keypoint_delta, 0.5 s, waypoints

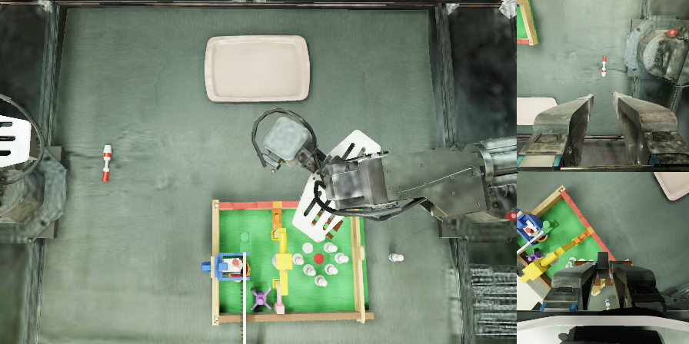R 101 626 90, -13 99 11, 58 -2 82, 14. L -299 520 115, 1 100 1, -100 1 0, 20. Camera 858, 2 98 18, 100 -2 0

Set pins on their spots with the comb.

R485500571488495504486503462 L500500500495500500504500500
